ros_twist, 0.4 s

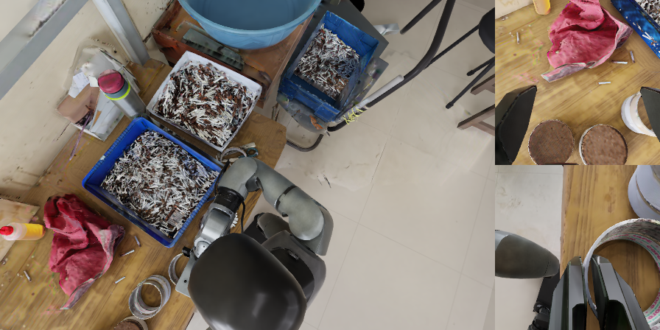R 116 123 46, -20 61 -77, 96 29 -2, 6. L 214 365 205, 71 -34 -62, -39 -92 5, 82. Camera 92 -36 794, 16 -20 -97, -75 -66 1

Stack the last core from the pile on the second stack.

right_twist: {linear: {x: -0.001, y: -0.001, z: -0.001}, angular: {x: -0.01, y: 0.01, z: 0.00}}
right_gripper: {position: 0.022}
left_twist: {linear: {x: 0.000, y: 0.000, z: 0.000}, angular: {x: 0.00, y: 0.00, z: 0.00}}
left_gripper: {position: 0.082}
